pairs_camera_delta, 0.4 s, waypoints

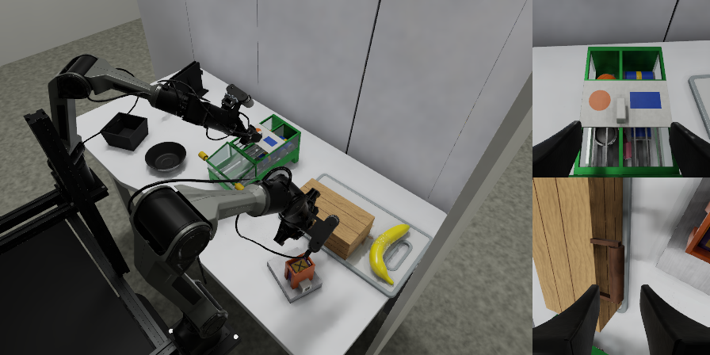R 91 113 875, 31 36 88, -61 79 -11, 34. L -52 -133 1035, 56 13 82, 66 53 -53, 78. Camera 836, 0 -69 -73

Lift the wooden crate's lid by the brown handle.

R: rotation rx=+0.1 ry=+0.1 rz=+0.0 grip=-1 | L: position x=-28 y=+3 z=-17 rotation rx=+0.1 ry=-1.3 rz=+0.2 grip=+11
